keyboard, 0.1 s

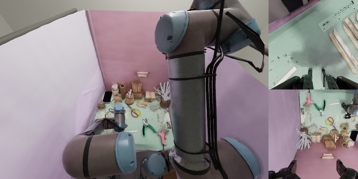R 213 267 493, 3 89 46, -100 1 5, 88. L -103 949 449, 0 100 0, -77 0 64, 22. Camera 987, 1 71 70, 100 -1 0

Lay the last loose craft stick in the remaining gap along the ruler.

L> d15 s6 e8
